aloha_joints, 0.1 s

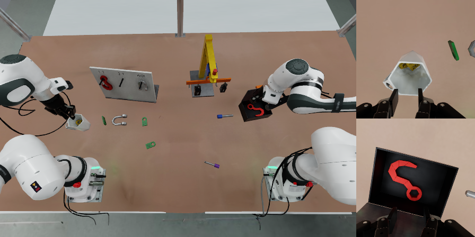R joints -89 54 96 -156 -77 123 -136, 373 -420 98, 11 -1 -99, -42 90 -5, 47. L joints -47 -55 61 -162 48 103 -25, 258 590 153, -22 1 -98, -5 -100 0, 35. Camera -53 19 935, 36 1 -93, -1 -100 -1
[-0.822, -0.963, 1.064, -2.829, 0.830, 1.803, -0.437, 0.40, -1.549, 0.936, 1.682, -2.729, -1.350, 2.140, -2.373, 0.53]

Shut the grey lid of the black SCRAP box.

[-0.822, -0.963, 1.064, -2.829, 0.830, 1.803, -0.437, 0.40, -1.579, 0.941, 1.715, -2.743, -1.314, 2.106, -2.400, 0.55]
